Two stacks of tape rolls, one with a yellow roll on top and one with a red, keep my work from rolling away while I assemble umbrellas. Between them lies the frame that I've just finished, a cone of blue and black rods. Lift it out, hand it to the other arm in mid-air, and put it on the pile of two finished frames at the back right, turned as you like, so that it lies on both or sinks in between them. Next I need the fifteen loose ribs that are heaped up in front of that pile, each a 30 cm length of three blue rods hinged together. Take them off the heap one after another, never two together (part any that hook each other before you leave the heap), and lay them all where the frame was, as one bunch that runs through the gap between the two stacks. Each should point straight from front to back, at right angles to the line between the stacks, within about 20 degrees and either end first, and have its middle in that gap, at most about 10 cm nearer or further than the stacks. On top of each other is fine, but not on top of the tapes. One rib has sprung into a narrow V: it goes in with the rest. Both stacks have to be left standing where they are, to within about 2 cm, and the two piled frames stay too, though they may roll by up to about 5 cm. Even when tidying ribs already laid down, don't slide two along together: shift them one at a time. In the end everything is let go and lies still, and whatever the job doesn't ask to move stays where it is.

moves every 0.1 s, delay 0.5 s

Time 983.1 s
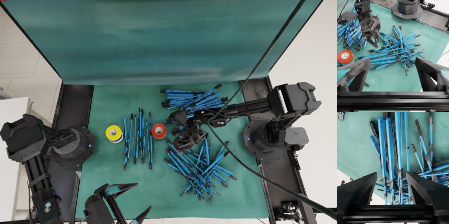C564 R519719308482593467578534553040 L482653260574543551557500418070

R511508498498497497500
R511508498498497496500
R509509498498498496500
R507510499499499497500
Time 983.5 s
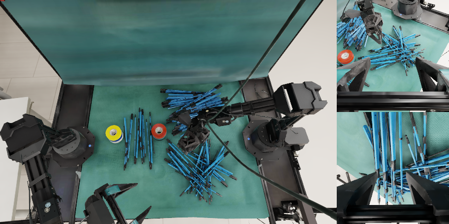C564 R524718308484592465575534556040 L482653260574543551557500418070

R504510499
R503510499499500497500
R502510499499500497500
R502510499499500497500
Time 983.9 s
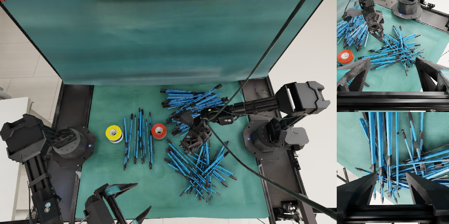C564 R527717307486592464574534558040 L482653260574543551557500418070

R502509499499500497500
R502507499
R501504500
R501502500
hold
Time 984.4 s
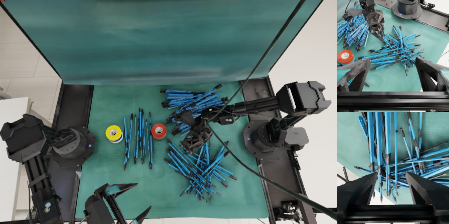C564 R527718307487592463574534558040 L482653260574543551557500418070

hold
hold
hold
hold
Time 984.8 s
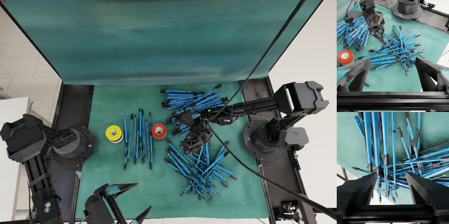C564 R528719307488592463574533558040 L482653260574543551557500418070

hold
R497513493500500501500
R495524487
R495528483501499502500
R497518487
R497515489
R497515491
R498515491
R499512492
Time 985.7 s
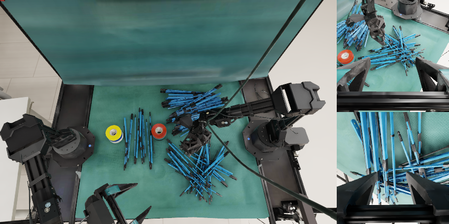C564 R526726305487592463575534557040 L482653260574543551557500418070

R499510493
R499509493
R499508493
R499507493
